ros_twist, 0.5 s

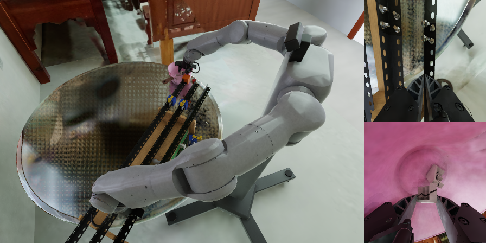R 607 -394 44, 43 -15 -89, 81 50 30, 34. L 389 527 103, -1 -6 -100, -100 -2 1, 2. Camera 120 640 940, 26 -56 -78, -91 -42 0

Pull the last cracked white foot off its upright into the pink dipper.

right_twist: {linear: {x: 0.001, y: 0.000, z: 0.000}, angular: {x: 0.00, y: 0.01, z: 0.00}}
right_gripper: {position: 0.046}
left_twist: {linear: {x: 0.000, y: 0.000, z: 0.000}, angular: {x: 0.00, y: 0.00, z: 0.00}}
left_gripper: {position: 0.000}
